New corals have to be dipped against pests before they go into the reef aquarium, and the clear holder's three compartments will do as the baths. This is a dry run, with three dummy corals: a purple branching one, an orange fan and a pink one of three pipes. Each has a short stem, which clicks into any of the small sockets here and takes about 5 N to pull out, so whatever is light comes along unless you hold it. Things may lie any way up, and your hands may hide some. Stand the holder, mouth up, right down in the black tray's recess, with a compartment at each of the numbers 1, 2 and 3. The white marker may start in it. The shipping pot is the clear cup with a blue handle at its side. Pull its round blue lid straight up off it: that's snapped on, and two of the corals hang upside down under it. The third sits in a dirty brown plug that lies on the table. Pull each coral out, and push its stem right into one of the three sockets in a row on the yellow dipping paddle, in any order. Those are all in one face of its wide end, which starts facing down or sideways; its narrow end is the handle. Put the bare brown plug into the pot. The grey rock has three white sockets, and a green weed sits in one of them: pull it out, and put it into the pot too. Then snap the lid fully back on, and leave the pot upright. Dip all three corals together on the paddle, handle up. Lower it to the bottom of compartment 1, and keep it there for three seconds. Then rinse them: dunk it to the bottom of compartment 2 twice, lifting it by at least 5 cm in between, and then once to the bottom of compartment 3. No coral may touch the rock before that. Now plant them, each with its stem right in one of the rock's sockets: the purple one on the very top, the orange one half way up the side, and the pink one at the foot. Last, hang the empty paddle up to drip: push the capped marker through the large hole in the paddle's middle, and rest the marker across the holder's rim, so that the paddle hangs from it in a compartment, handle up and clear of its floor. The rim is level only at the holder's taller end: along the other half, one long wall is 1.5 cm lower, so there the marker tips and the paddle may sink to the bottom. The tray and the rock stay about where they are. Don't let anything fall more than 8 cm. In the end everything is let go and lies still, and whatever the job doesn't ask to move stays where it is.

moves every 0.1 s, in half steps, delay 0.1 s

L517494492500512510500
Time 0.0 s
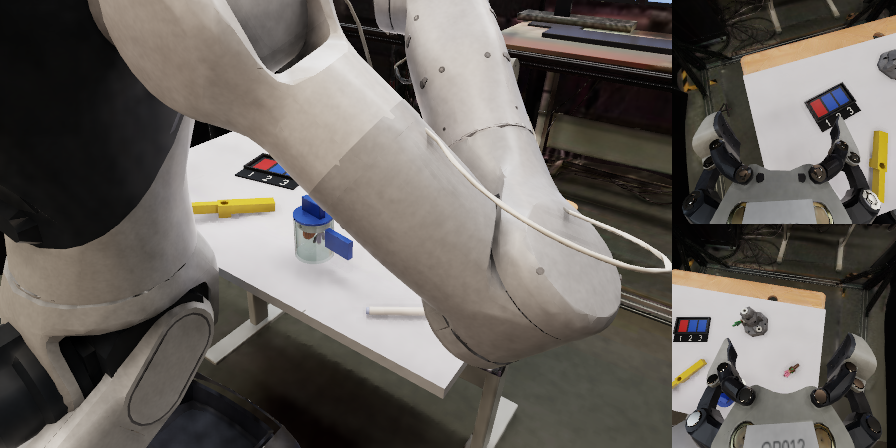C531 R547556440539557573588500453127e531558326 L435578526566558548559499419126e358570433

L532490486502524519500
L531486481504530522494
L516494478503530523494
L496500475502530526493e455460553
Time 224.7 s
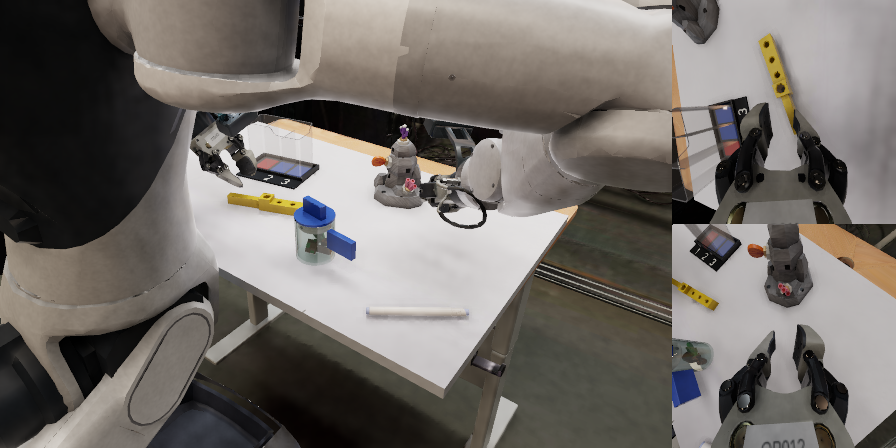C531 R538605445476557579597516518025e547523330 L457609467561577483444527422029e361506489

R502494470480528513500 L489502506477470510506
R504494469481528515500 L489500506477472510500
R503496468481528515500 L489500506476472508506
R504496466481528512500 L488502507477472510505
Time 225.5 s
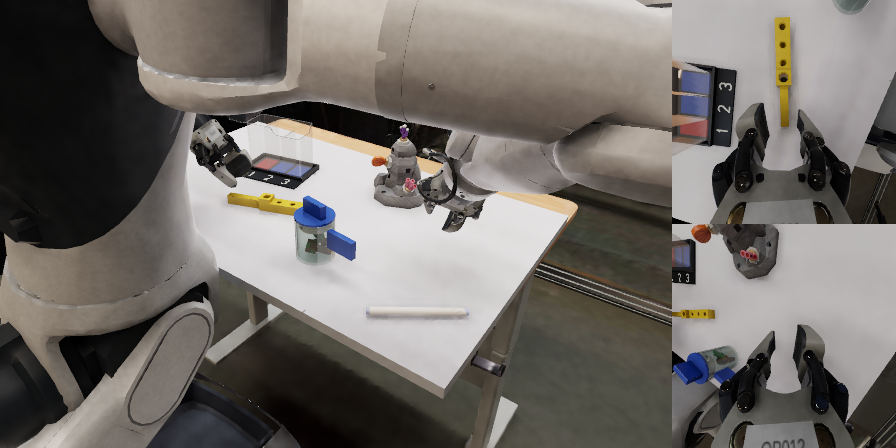C531 R540606431493577564589533470025e544521320 L454609468558579481469500405039e357508488

R506498468481528515505
R506498468480528513505
R504496466480528513500
R504496466480528513500
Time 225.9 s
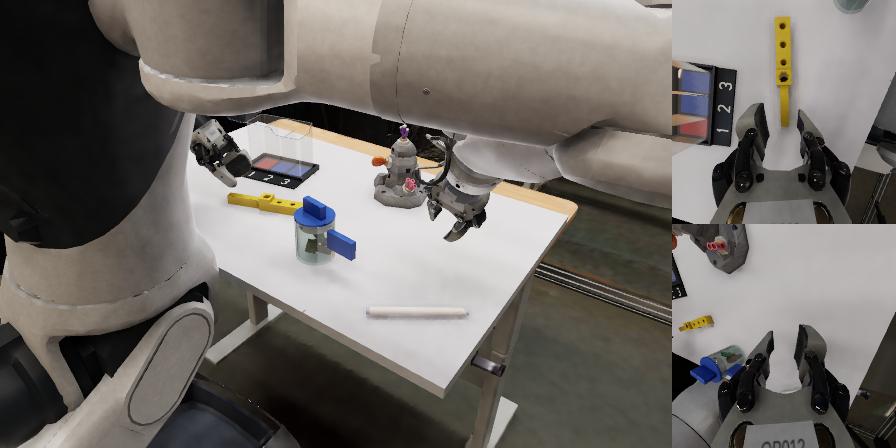C531 R541606424496585552577536447029e544520318 L454609468558579481469500405039e357508488

R506498468480530513500
R506498468481528512500
R504498466481528512500
R506498465480528513500
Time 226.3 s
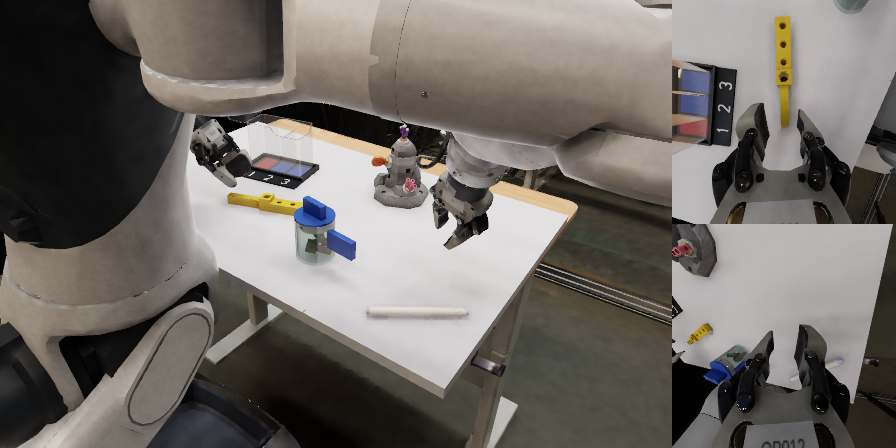C531 R541606416497592539560533427029e543520318 L454609468558579481470500405039e357508488

R505500464480528513500
R509500463480530513500
R508502458480530513500
R510502457479528511500
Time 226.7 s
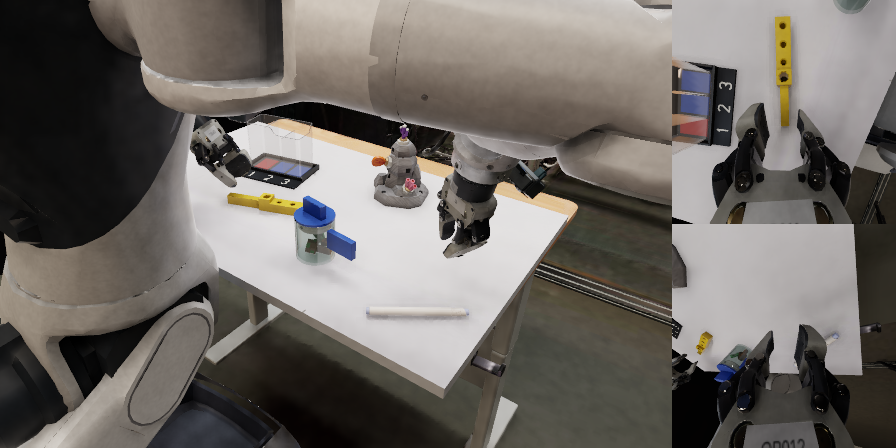C531 R541607408493597525540526412029e543519318 L454609468558579481470500405039e357508488

R507504454479528511505
R506504452480530513505
R509504453480528510500
R514502456480524507500
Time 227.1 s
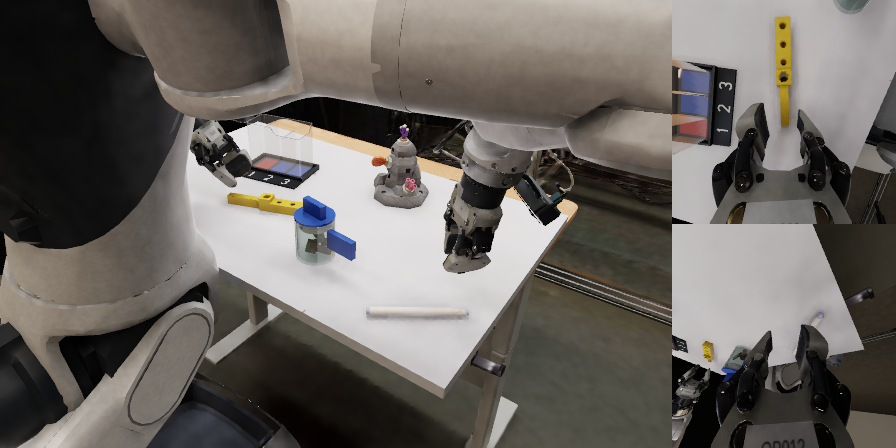C531 R540608399486598513519515403033e544515319 L454609468558579481470500405039e357508487

R516502462484518505500
R511502479491510502500
R508502484494508502500
R504502482494510505500e500478507
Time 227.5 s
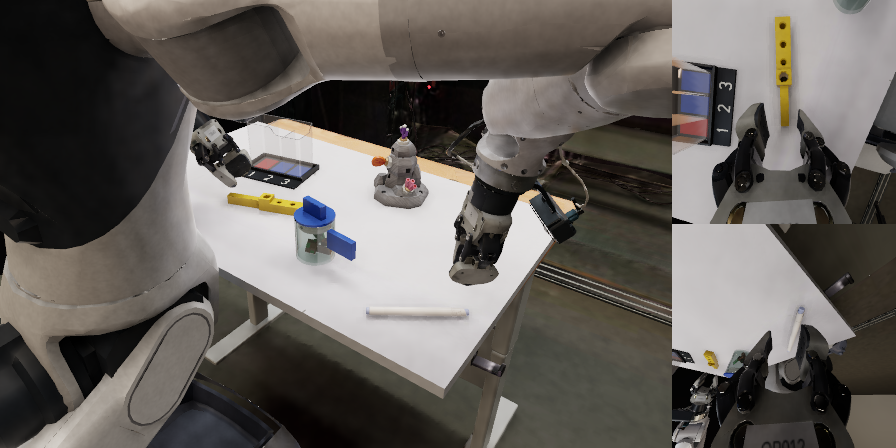C531 R541608394483598506508507401034e545508321 L454609468558579481470500405039e357508487

R505502481492510503500e500476510
R508502484493508500500
R505502486494508502500
R503502485494508502500
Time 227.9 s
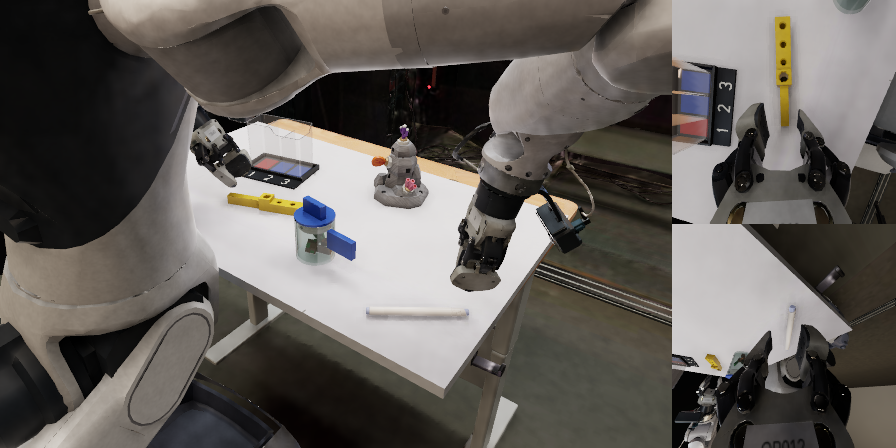C531 R541609391481598502502503400034e545504323 L454609468558579481470500405039e357508487

R503502485494508502500e501474514
R503500490497504502500e501476514
R508500494
R505502496
